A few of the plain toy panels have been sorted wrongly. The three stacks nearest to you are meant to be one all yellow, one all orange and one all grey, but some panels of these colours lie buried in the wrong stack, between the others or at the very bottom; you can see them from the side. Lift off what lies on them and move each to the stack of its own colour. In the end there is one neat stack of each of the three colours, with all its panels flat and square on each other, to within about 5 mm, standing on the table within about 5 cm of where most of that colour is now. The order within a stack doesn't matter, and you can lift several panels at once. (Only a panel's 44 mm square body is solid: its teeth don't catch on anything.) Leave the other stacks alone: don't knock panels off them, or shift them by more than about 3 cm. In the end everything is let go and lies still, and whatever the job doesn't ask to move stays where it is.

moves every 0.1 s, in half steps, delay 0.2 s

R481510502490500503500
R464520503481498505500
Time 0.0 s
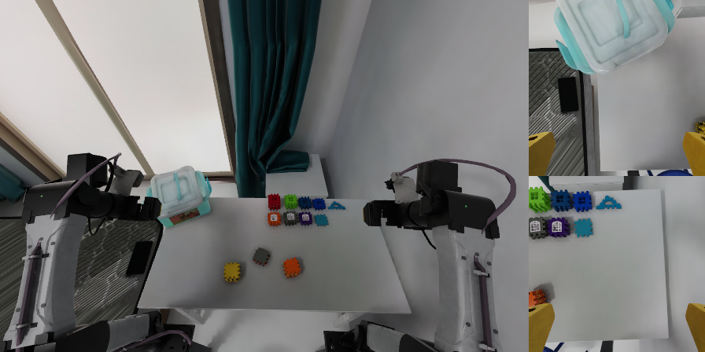C548 R585633331503587549600499496094 L410632335500587550600503495094

R443530509478498507500
R434526513481502508500
R445518510486506505500
R445520510488508504500
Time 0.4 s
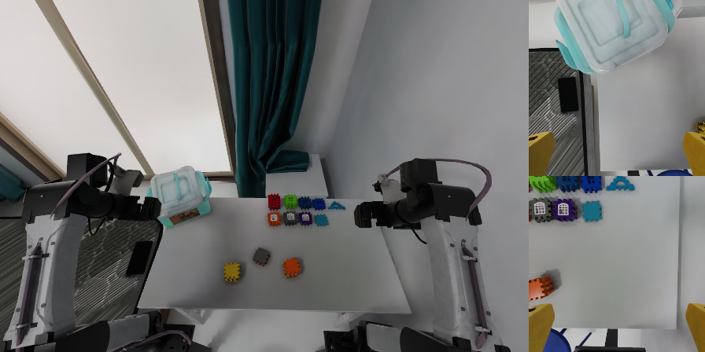C548 R577639331498593536600502501094 L410632335500587550600503495094

R440524511487508503500
R431532508484508505500
R455524507487510503500
R455526504487510503500
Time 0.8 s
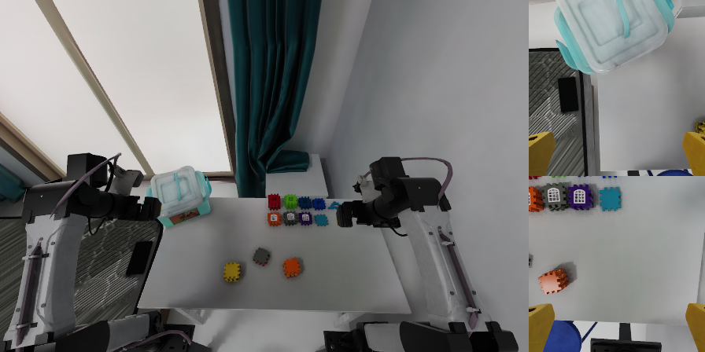C548 R566644332495596528600504502094 L410632335500587550600503495094

R445530504485508504500
R429538507481506505500
R425544508479506506500
R422542507479506506500
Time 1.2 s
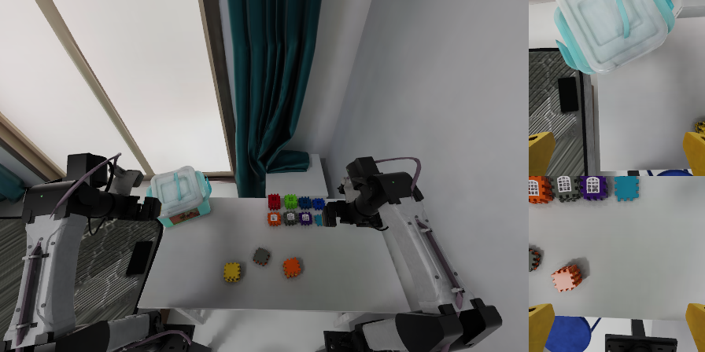C548 R557649333494598520600506501094 L410632335500587550600503495094

R419538507481506508500
R445522507488506507500
R441516508489506509500
R432516510490506510500
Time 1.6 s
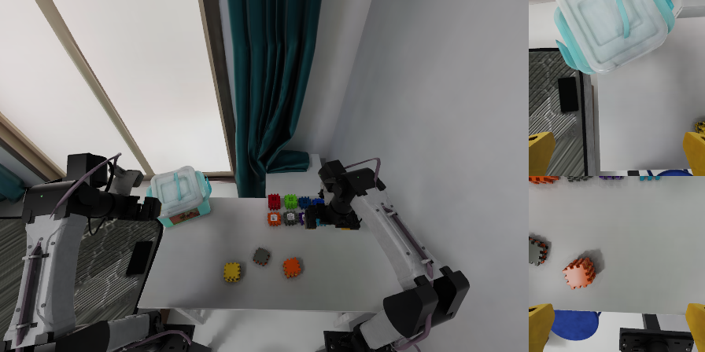C548 R547657334495599509600505501094 L410632335500587550600503495094

R415526511486504511500
R436520506487504510500
R436520509489504511500
R427518511489504511500
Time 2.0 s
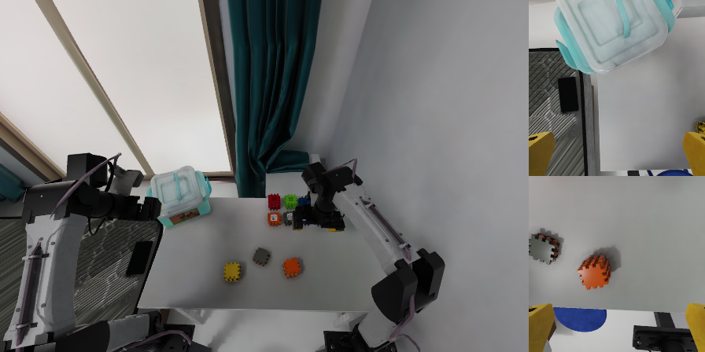C548 R538662335493600501600507500094 L410632335500587550600503495094

R417524511486502511500
R433520509487502510500
R444514506487504510500
R449506506489504511500
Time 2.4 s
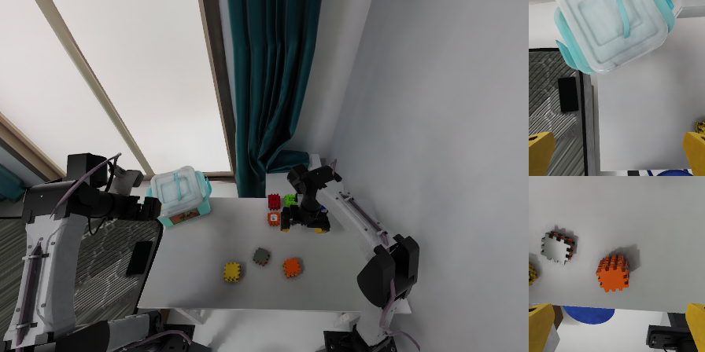C548 R528667336491599493600509499094 L410632335500587550600503495094

R450506504489502511500
R454508500487502510500
R460506501489502509500
R467500500493502508500
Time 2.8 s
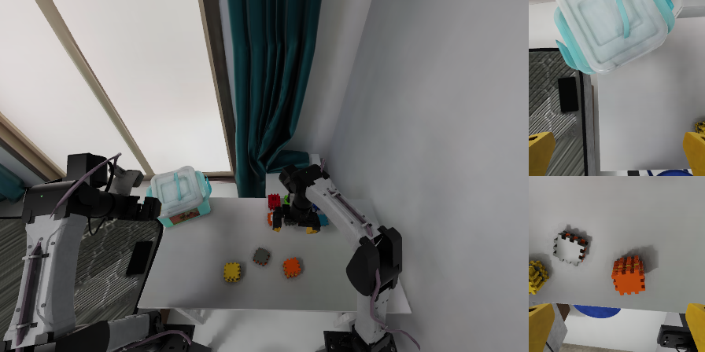C548 R522670337488599488599512498094 L410632335500587550600503495094

R470500500493502508500
R470500500491500507500
R470502500486500508500
R467504500486500508500
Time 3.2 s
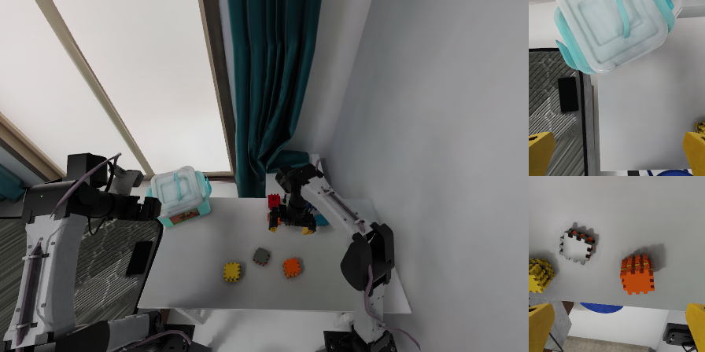C548 R520671338487598484599513497094 L410632335500587550600503495094

R467504500487500510500
R474500500492500509500
R479496499496500508500
R482494499498498507500
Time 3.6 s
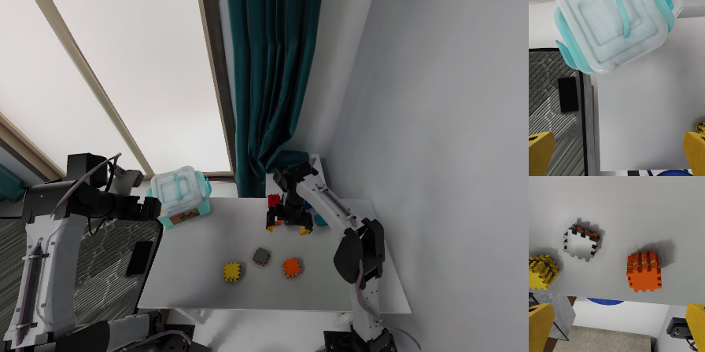C548 R517673338485596477599514496094 L410632335500587550600503495094

R484494499
R484494499
R486496498
R489496499
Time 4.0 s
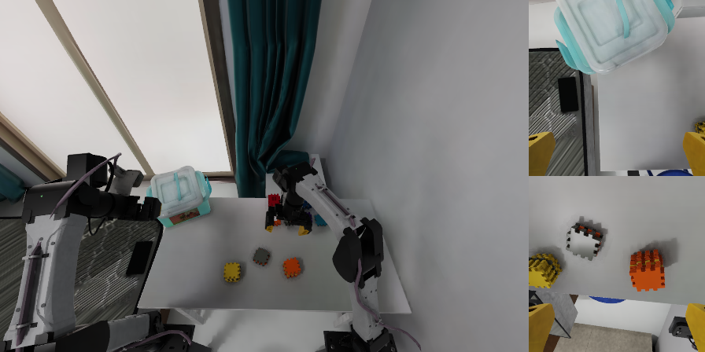C548 R516672338484596476599515495094 L410632335500587550600503495094

R492498499
R494500499
hold
hold
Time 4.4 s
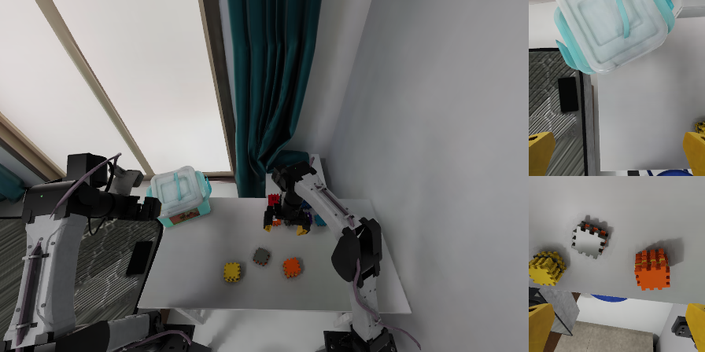C548 R515672338482595476598517495094 L410632335500587550600503495094

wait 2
R490514497505508496485
R482526493508514491485
R471546482511522484493
R469552476515530481500
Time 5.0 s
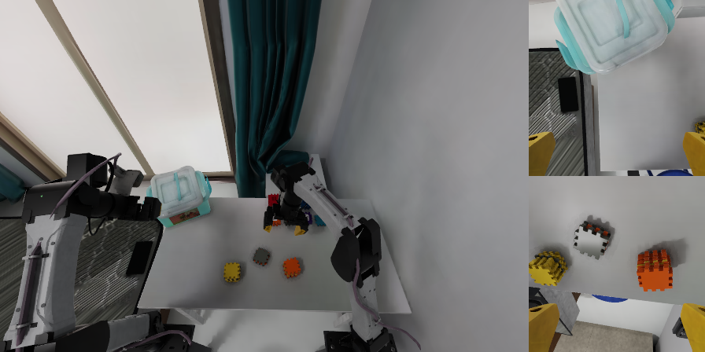C548 R513673338482595476598517496083 L410632335500587550600503495094

R485528481513528485500
R489524483515530483500
R483530491519532482500
R479538489521532481500
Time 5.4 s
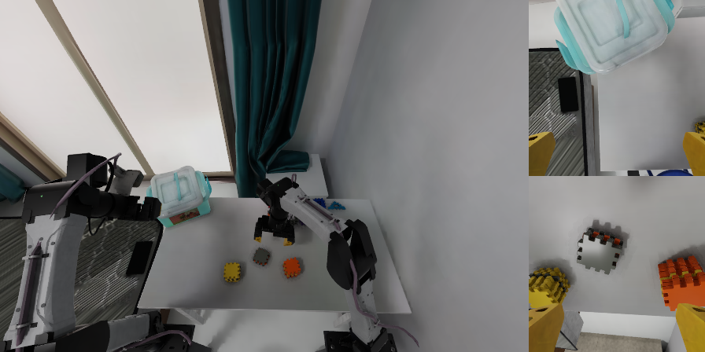C548 R505684334486597480599512489080 L410632335500587550600503495094

R478540482518534481500
R486536488517534482500
R494532495517532482500
R503524500513526485500
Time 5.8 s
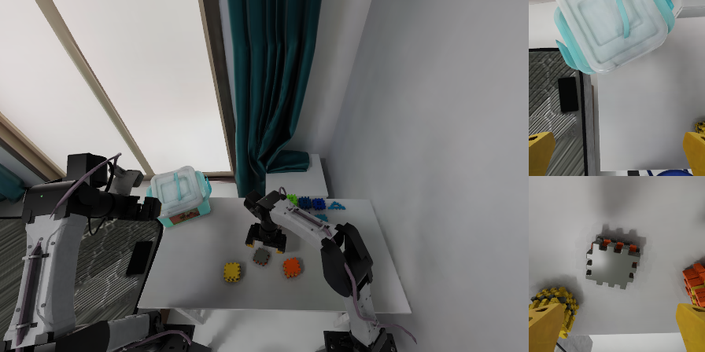C548 R499691331491599489598507479080 L410632335500587550600503495094

R506526501511524484500
R507530502511522484500
R504534502511520484500
R506534501509518485500
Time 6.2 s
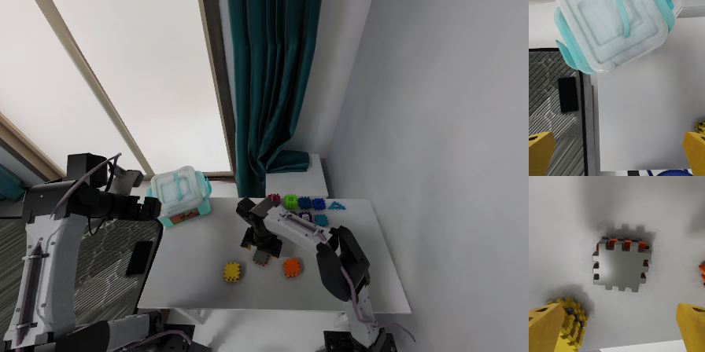C548 R495694329494600495595504471080 L410632335500587550600503495094

R511528501509516488500
R516526505507512489500
R518528507505510491500
R516530505505508491500
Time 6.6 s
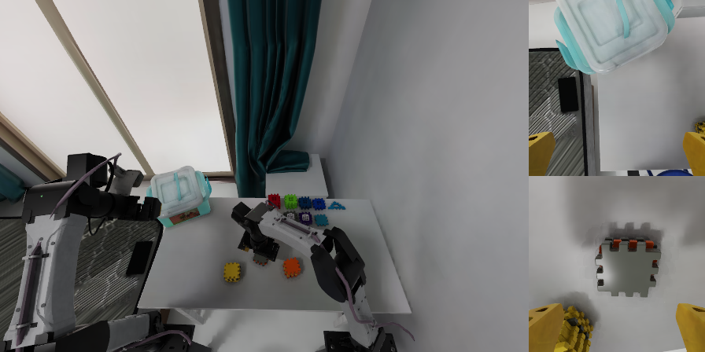C548 R494697329497600497594502466080 L410632335500587550600503495094

R518528504504508492500
R518524504504506492500
R516518505504506492500
R516514505504506492500
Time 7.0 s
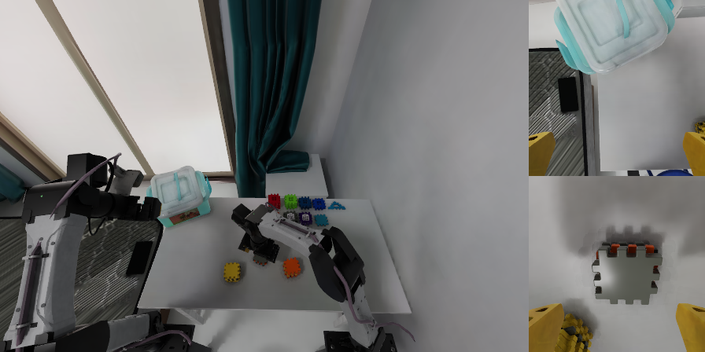C548 R494699329497600498593502464080 L410632335500587550600503495094

R516514505504506492500
R516514505504506492500
R514512505505504494500
R510508503504504495500
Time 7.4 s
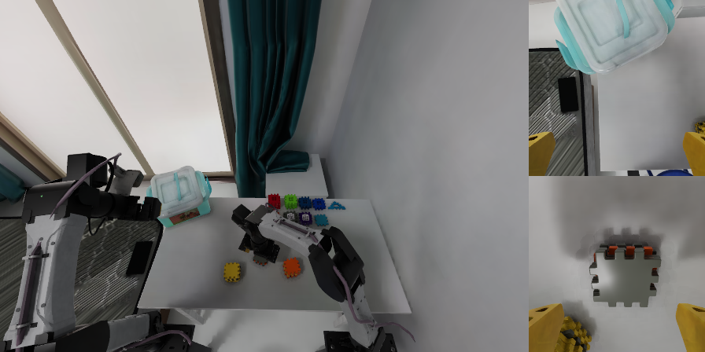C548 R494700329498600498593501464080 L410632335500587550600503495094

R507502502
R501500502
hold
hold
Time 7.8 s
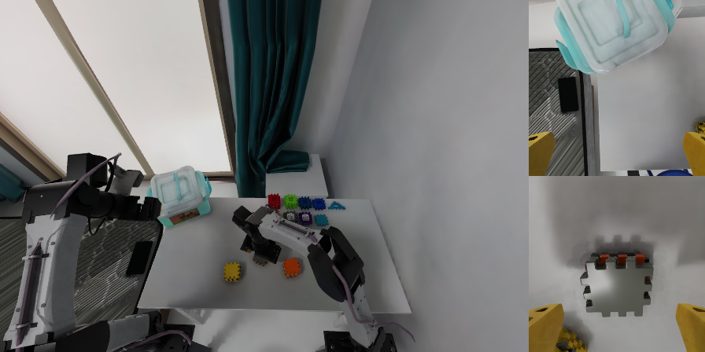C548 R496701329501600500592499462080 L410632335500587550600503495094

hold
R500508503
R502518506
R502518506
R505518504498500501500
R505516506
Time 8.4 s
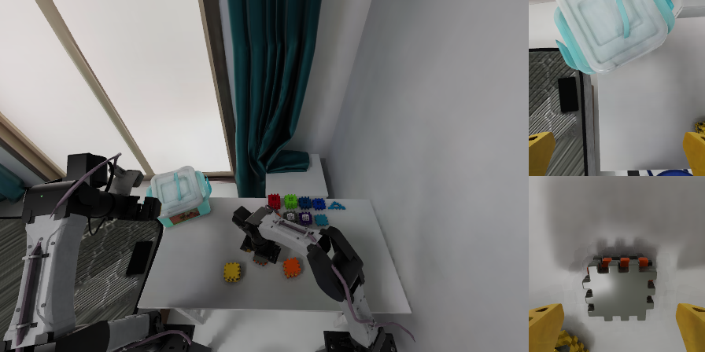C548 R496703330501600500592499462080 L410632335500587550600503495094

R505516506
R504518505
R505520504
R505520504
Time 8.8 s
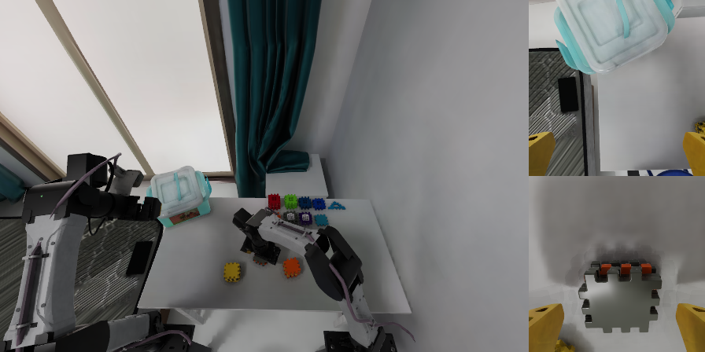C548 R496705330500600501592500462080 L410632335500587550600503495094

R505514504
R505508504
R504504505
R504502505
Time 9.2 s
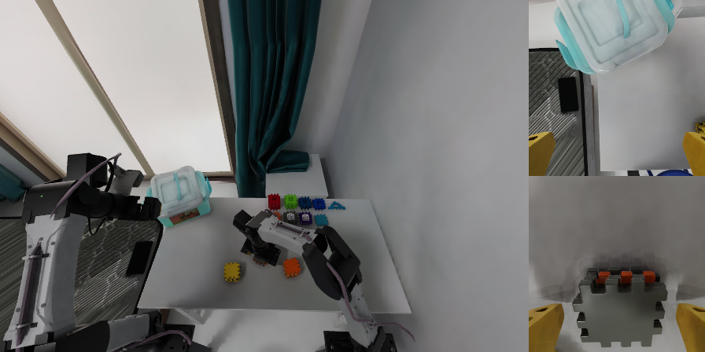C548 R496707330501600501592500462080 L410632335500587550600503495094

R504502505
R504502505
R504502505
hold
hold
